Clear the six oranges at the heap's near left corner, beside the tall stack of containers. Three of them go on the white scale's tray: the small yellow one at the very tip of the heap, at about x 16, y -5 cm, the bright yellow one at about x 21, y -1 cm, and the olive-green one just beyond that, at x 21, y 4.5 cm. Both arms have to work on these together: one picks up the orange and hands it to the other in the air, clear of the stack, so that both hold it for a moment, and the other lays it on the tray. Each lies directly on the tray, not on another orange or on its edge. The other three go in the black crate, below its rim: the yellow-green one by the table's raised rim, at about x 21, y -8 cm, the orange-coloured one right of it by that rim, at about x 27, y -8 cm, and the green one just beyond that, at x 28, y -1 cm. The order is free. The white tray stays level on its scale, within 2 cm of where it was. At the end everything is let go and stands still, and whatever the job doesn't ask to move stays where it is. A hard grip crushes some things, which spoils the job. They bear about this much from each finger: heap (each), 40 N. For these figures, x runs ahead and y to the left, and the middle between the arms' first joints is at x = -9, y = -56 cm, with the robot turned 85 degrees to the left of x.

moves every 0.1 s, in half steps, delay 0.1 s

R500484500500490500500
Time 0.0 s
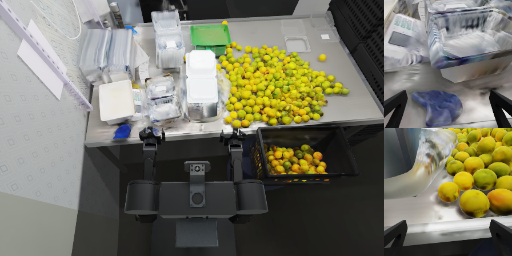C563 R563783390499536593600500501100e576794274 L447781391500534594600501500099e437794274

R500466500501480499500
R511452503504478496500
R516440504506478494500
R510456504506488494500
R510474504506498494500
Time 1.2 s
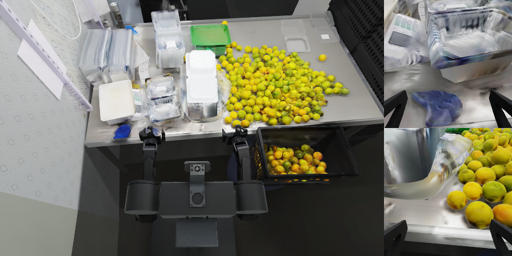C563 R563776390483537591598501518100e586791277 L447781391500534594600501500099e437794274

hold
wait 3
Re528490503
Re557480506
R494500497e572470510
R492500497e569468513
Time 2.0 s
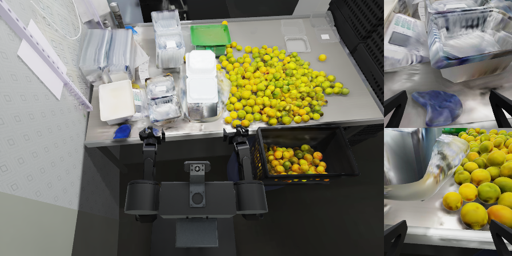C563 R564775390485536592599499517100e593788278 L447781391500534594600501500099e437794274

R493502499e572464519
Re578456522
R501504499e580452525
R500504497e579448529
R503504497e578444533
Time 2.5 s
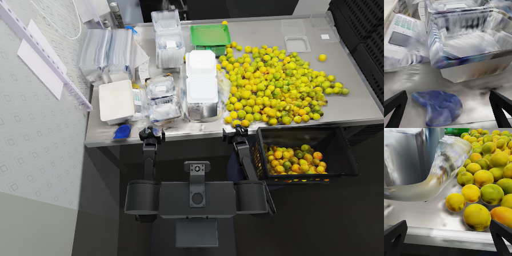C563 R563775391483536592598499518100e607781282 L447781391500534594600501500099e437794274

R504506496e575440536
R506506497e572438539
R503506497e568436543
R506504497e563432547
R507506496e561430547
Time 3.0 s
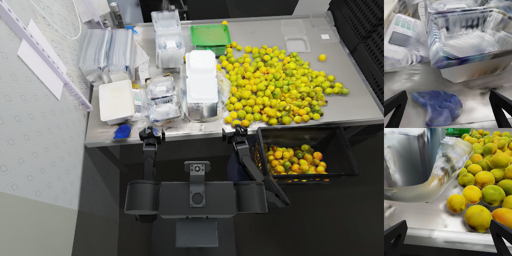C563 R562774391482536592598500519100e619770290 L447781391500534594600501500099e437794274

R510506496e555428550
R507506496e549428553
R509506497e545426554
R511506497e541424555
R511506497e536422557
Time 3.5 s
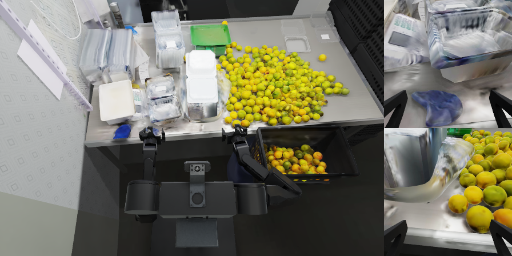C563 R561774391482535592598500519100e628757300 L447781391500534594600501500099e437794274

R513506496e532420558
R511506497e525420560
R514506497e521420558
R516506499e517420560
R516504499e511418559
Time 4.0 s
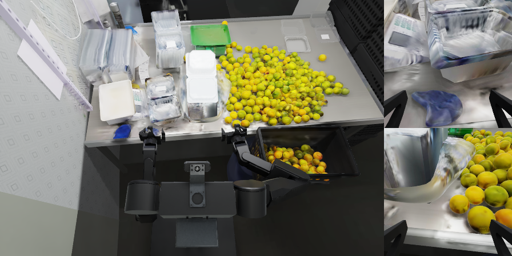C563 R561774391481535592598501520100e632744311 L447781391500534594600501500099e437794274

R516504496e507418558
R516504496
R516506496
R516506499
R510504499
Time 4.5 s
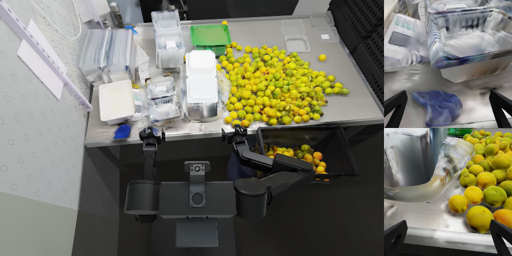C563 R562775390482536592598500519100e633736318 L447781391500534594600501500099e437794274

R507498501
R504502499
R503504497
hold
hold
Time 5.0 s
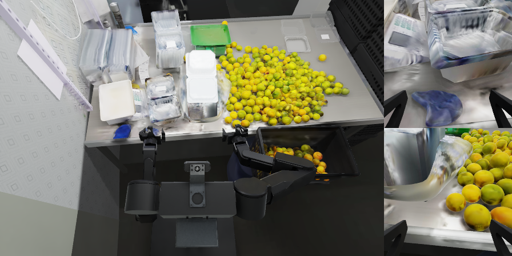C563 R563775390483536592598499518100e633734319 L447781391500534594600501500099e437794274

hold
hold
hold
R500498506496492493500
R499494510492486486500
R508484523492480474500
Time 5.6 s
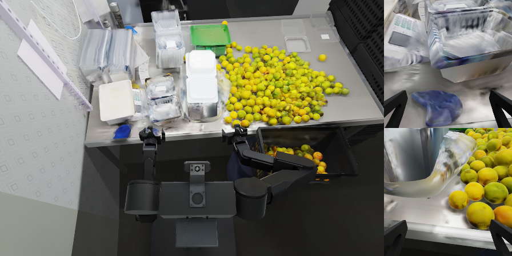C563 R562775390480541589597497524100e634730320 L447781391500534594600501500099e437794274

R505484528487472467500
R517488534486474463460
R520490537489474463460
R517496537489472463469
R518498538488474462489
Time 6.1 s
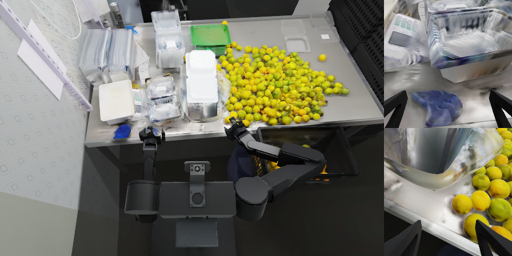C563 R560773394469561573581476554054e635715324 L447781391500534594600501500099e437794274

R521498541488476462500
R512500541486472463500
R507504541486472466500
R501506544488470465500
R504510544488470465500
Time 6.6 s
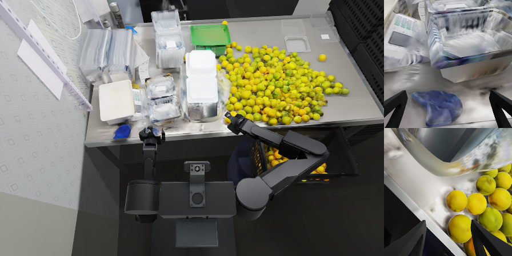C563 R562773399474580554552465578054e632705330 L447781391500534594600501500099e437794274

R504512544488472465500
R505514545486472463500
R501516544486470463500
R504518547488472465500
R505520542488472465500
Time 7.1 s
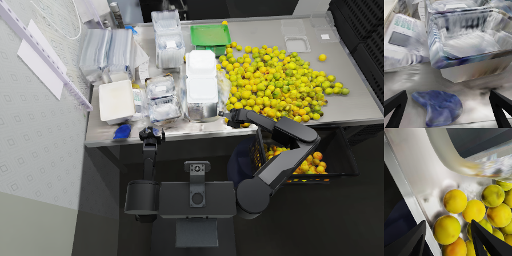C563 R562777404487593534516468593054e622699342 L447781391500534594600501500099e437794274

R507518538490478470500
R503514534493484476500
R503508525497492486500
R500502520501498493500
R501500513
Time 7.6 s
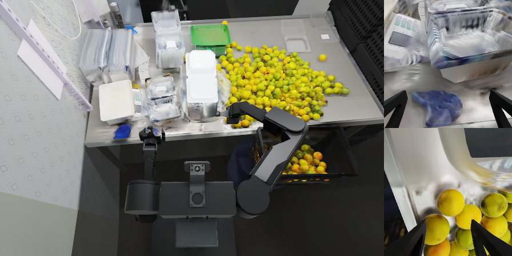C563 R563781408497596526500474596054e613697350 L447781391500534594600501500099e437794274

R499500510
R499500510
R497500508
R496500507
R496500504
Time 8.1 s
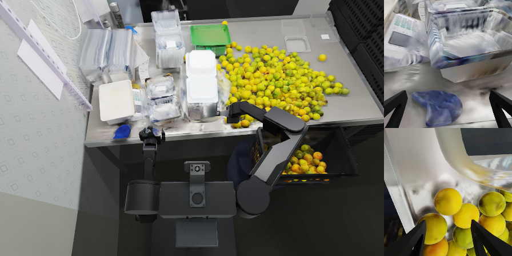C563 R563781410499596527500473596054e612697350 L447781391500534594600501500099e437794274

hold
hold
hold
R499526504
R499550510
R499570507
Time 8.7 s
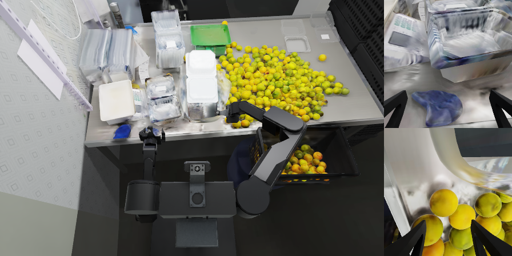C563 R563782413499595530499470595054e611698352 L447781391500534594600501500099e437794274

R501580501
R503564503
R503550506
R501530501
R503520494
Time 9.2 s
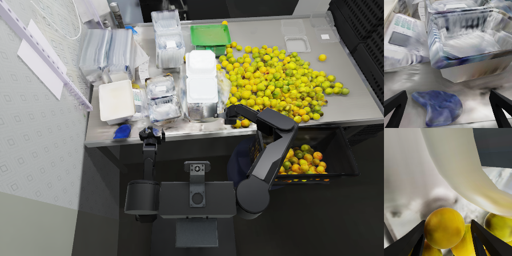C563 R562794415499596529499471596054e606704355 L447781391500534594600501500099e437794274

R501512493
R501512493
R501512493
R500512492
R500510494
R500506494
hold
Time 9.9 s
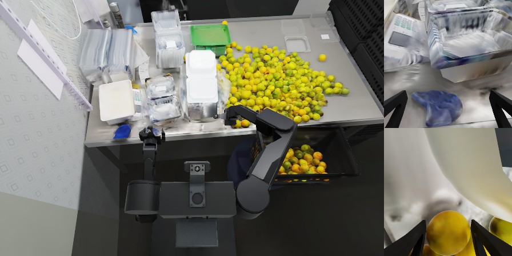C563 R563795414499596528499472596054e606705355 L447781391500534594600501500099e437794274

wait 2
R499500499500500500495 L500500500500500500495
R499500499500500500495 L500500500500500500495
R500500500499500501492 L500500500500500500492
R500500500499500501492 L500500500500500500492
R501500501500502500492 L500500500500500500492
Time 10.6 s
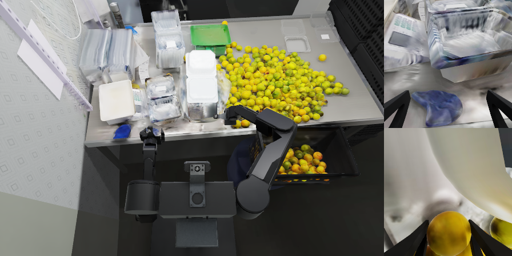C563 R563796414499596528499472596043e606705355 L447781391500534594600501500088e437794274

R501500501500502500492 L500500500500500500492
R500500500500500500492 L500500500500500500492
R500500500500500500492 L500500500500500500492
R500500500500500500495 L500500500500500500494
R500500500500500500495
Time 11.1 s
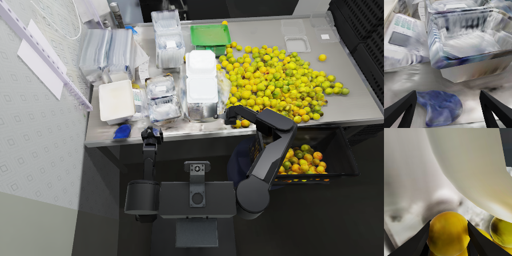C563 R563796414499596528499472596038e606705355 L447781391500534594600501500073e437794274

R500500500500500500506
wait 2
R500478500501500501500 L510494499500506489500
R500456500501500504500 L518488499500512477500
R494414500503498509500 L520478497500516466500
R494374506508498514500 L523468497502520459500
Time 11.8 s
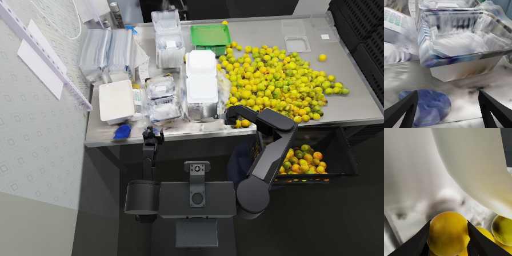C563 R562793412499597526499474597038e608703354 L452781391511535593599487493073e437794274

R477356497514494528500 L521462499503520460500
R461364477515492538500 L520460500503520460500
R445396453517488545500 L520464500503520460500
R434416447518486550500 L520470500502520459500
R421438446518484550500 L520478503499520459500
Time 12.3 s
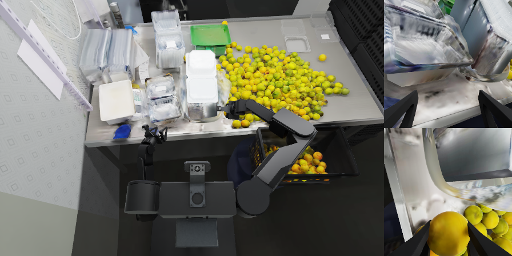C563 R552764407464586536505463593038e620695343 L462772389546520586579445471073e438794276

R413454451517486548500 L521482504497520458500
R398472451514486548500 L524480504497520455500
R393474460515486547500 L527482504497520455500
R384478465515484547500 L532482504499520453500
R374480469517484548500 L535480504499522453500
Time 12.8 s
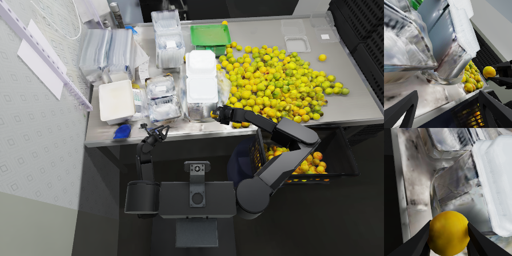C563 R530756401430556543517454587038e623705341 L470765387567497574543420458073e440794279

R359482468517482548500 L532480504496522453500
R357484467515482547500 L532482504497522455500
R363482472514484548500 L535480504499522453500
R366484475514486548500 L538482504496522453500
R391488487512490538500 L535484504497520460500
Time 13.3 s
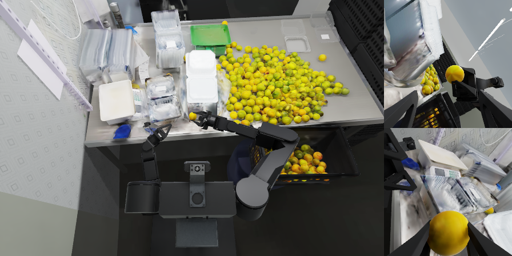C563 R497751394408513538527451583038e612721349 L477758386573467560498411454073e446795282

R418494494510492530500 L532486504499516467500e510500516
R463492505507498516500 L520496506499508482500e496498510
R489494508 L514506503
R501490507 L501506504
R501490507 L499504504
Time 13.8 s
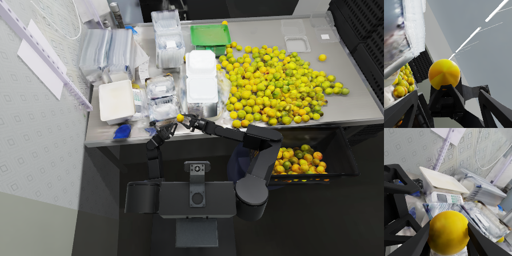C563 R486752393406501535530453583038e602730353 L481756386572456554480413455073e450795284

R501490507 L499504504
R501490507 L499504504
R501492504 L500502503
R501496501
hold
hold
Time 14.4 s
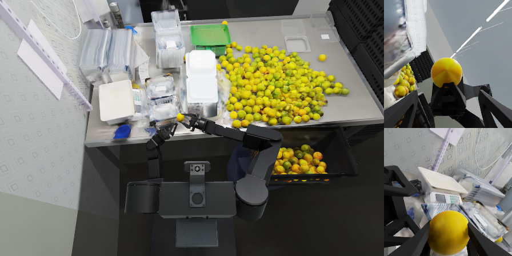C563 R486751393406500535531452582038e602730353 L481756386572457554481413455073e449795286

hold
L513492516
L525484528
L539472537
L546472536e504494544
L545476526497502494500e500494534
L540484514
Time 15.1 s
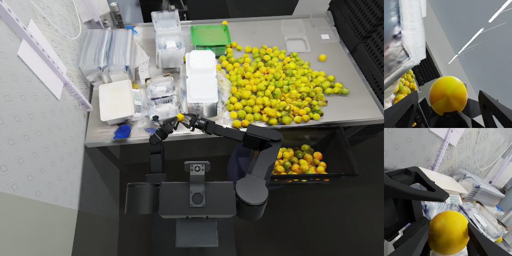C563 R486751393406500535531452582038e602730353 L487752394572457555483413455073e449794292

L516492507
L507496501
L506500500500502497495
L506500500500502497495
L506500500500500497492
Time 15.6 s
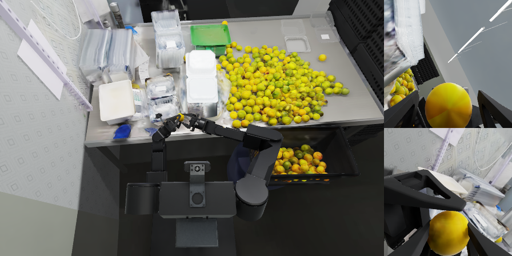C563 R486751394406500535531452582038e602730353 L490751396573458555482412456068e449794295

L504496499500500497492
L503498497500502497492
L503498497501500499492
L504498499500500500492
L504498499499500499492
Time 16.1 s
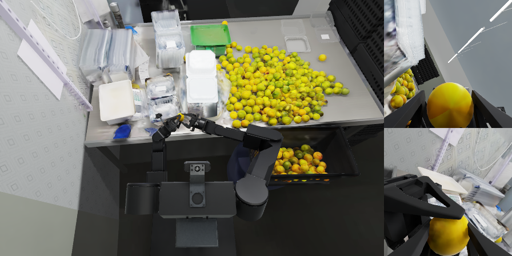C563 R486751394406500535531452582038e602730353 L490750396572458554482412455052e449794295

L503498497501500499492
L503498497501500499492
L501500499500500500492
L501500499500500500492
L500500500500500500492
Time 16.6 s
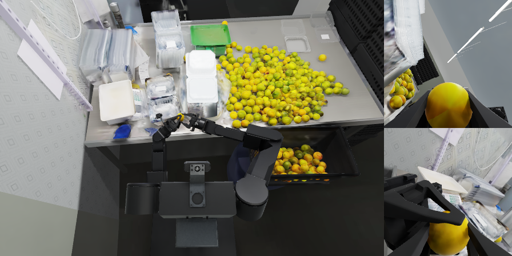C563 R486751394407500536531452582038e602730353 L491750396572457554482413455040e450794295

L500500500500500500492
L500500500500500500495
L500500500500500500495
L500500500500500500506
hold
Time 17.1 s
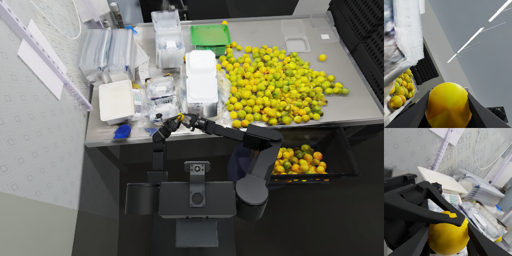C563 R486751394407500536531452582038e602730353 L491750396572457554482413455038e450794295

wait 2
R500500500500500500526
R500500500500500500526
R500502500499500499516
R500502500
hold
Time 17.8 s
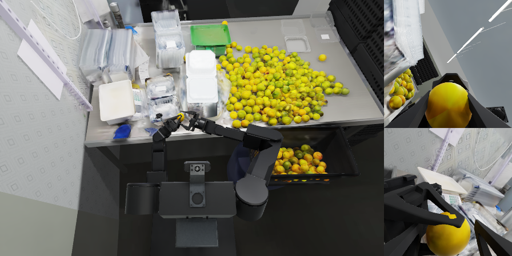C563 R486751394407500536531452582062e604729352 L491750396572457554482413455038e449794295

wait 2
R528498497496504499500 L473504504499498504500
R558494496493508499500 L445508507497496508500
R605492492483520494500 L399508518494490525500
R630494492473530490500 L363508526493484541500
R623494482469534491500 L360486529495482552500
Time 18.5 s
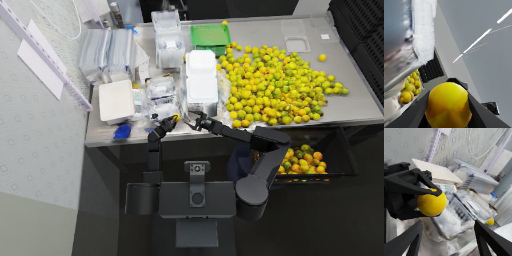C563 R504751395413510548540460582062e613726346 L477755398575471560495408462038e440791296

R605496481468536490500 L378474527495482552500
R582504478466534491500 L394468523495484552500
R576506481466534491500 L397472523494482554500
R572512485465536490500 L394470526494482554500
R571510486465536490500 L398470528495484552500
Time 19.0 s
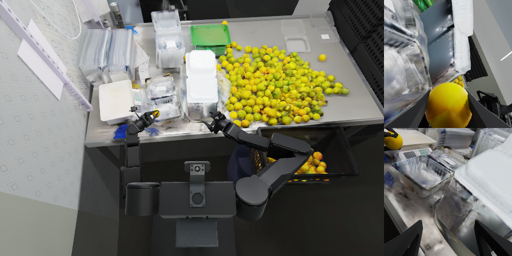C563 R528753395437537568566478572062e627720334 L451754406569512572541412476038e414781301

R567510488465536490495 L401478533494486554500
R569506493468536490495 L399486538490486552500
R569510496468536490500 L391496546487482552500
R572516499469536488500 L385500552487482552500
R571524503468538490500 L385506557486482551500
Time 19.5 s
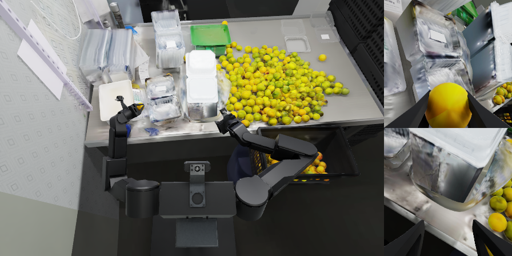C563 R547758394467565568586490551058e630716332 L428753415546546576578439489038e397764309

R571532506466538488500 L379510566486480551500
R572544513465538487500 L378514570484480549500
R573552523466540486500 L374518574484480549500
R568572526465540487500 L372522576484480547500
R559584529463540488500 L371526577484478544500e508436568
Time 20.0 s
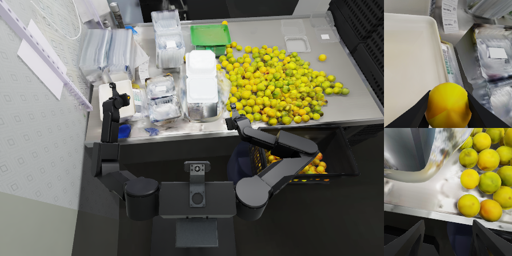C563 R565768396496586551597491521058e629714334 L403757433510567574598479506038e391747322

R552582527469534488500 L389524562486480534500e512448558
R542574526476526490500 L422524549489486520500
R524546513486514494500 L470522527493494510500
R510526504493506496500 L489514508496496501500
R500516494 L496502501
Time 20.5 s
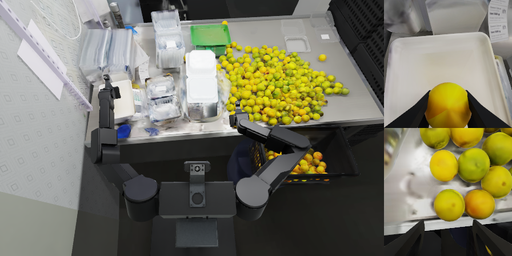C563 R574779402510592537599487504058e624716339 L387760443490571569599499516038e393738332

R497514494 L496502501
R494514494 L496500501
R496514496 L496500501
R496510496
R501508496
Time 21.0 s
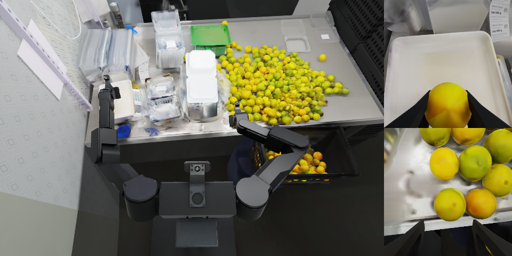C563 R573780402511593536599487504058e623716340 L386761443489572569599499516038e393738332

R501506496 L500496500
R501506496
R500506497
R500504497
hold
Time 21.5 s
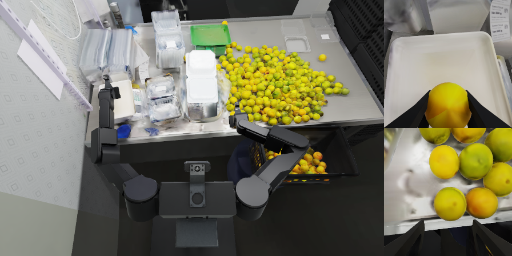C563 R573781401511593536599487505058e623717340 L386760443489572569599499516038e393738333

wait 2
R501524507 L494522511
R506548514 L490542524500498500500
R507564516 L490564521496496499500
R508556520 L496570513494496497500
R507542521 L494558503
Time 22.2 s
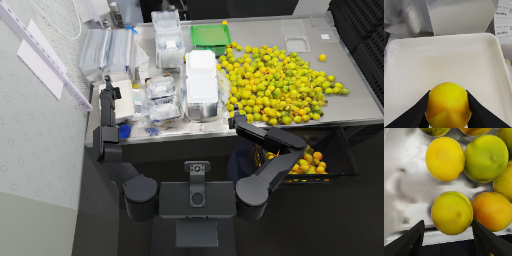C563 R574792403511593535599486505058e621721341 L385768447488570570599499517038e395738335

R506532520 L494548497
R500518511 L499532496
R501504507 L501522496
R501494507 L504518496
R500494506 L503518497
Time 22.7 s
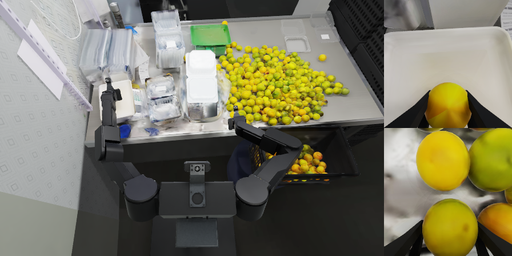C563 R575796405511593535599486505058e620724341 L384771448488571570598499518038e396738336

R500494506 L501518496
R500496503 L503518497
L503514497
L501510499
L500506497
hold
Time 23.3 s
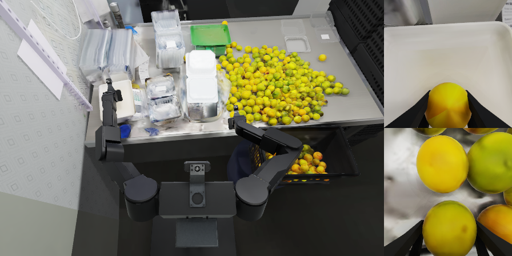C563 R575796406511593535599487504058e620724341 L385773447488571569598499518038e397739336

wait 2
L499496501
L499496501
L499496501
L499496501
hold
R500500506
R500500511
R500500511
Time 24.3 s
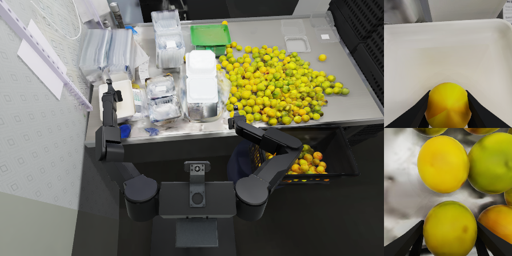C563 R575796406511593535599487505058e620725341 L385774447488572569598499518038e397739336

R497498508
R497496506
R497496506
R497496506
R497498503
R497498503
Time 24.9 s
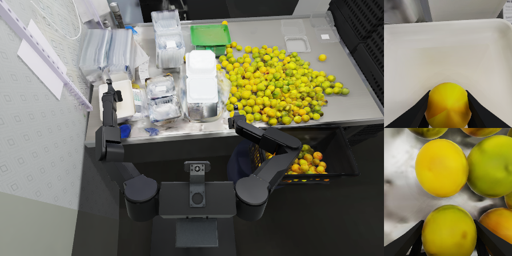C563 R575796407511593535599487504058e619725342 L385774447488572569598499518038e397739336

hold
hold
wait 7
R500500500500500500495 L500500500500500500535
R500500500500500500495 L500500500500500500535
R500500500500500500492 L500500500500500500523
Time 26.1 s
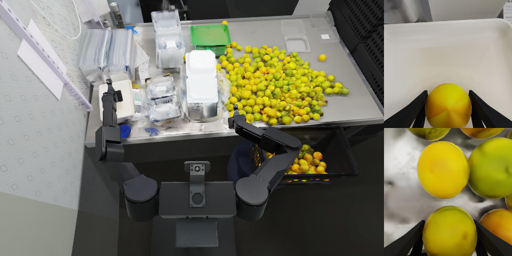C563 R575796407511593535599487504054e619725342 L385774447488572569598499518058e397739336

R500500500500500500492 L500500500500500500505
R500500500500500500492
R500500500500500500492
R500500500500500500492
R500500500500500500495
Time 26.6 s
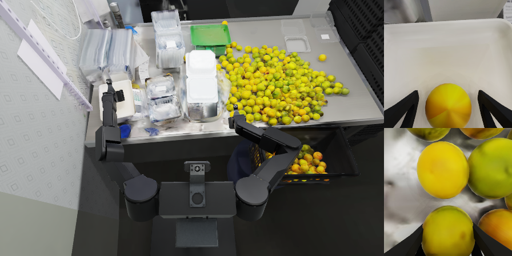C563 R575796407511593535599487504045e619724342 L385774447488572569598499518071e397739336

R500500500500500500495
R500476500499498501506 L501474487
R500454500 L506450475
R506412503503496500500 L523412455507506496500
R506386497501494501500 L529398432510506490500
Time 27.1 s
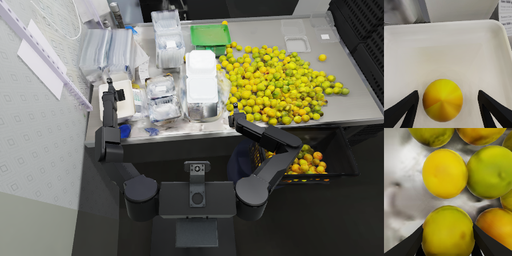C563 R573789408509594533599488506045e621719341 L388767443491573567598496518071e395741332

R534376483501490501500 L556416420514510480500
R553382468500486500500 L591438419519516468500
R588420441497484500500 L609466414517518463500
R604450429496480501500 L609474412517518463500
R619480416493482501500 L608470419519518459500
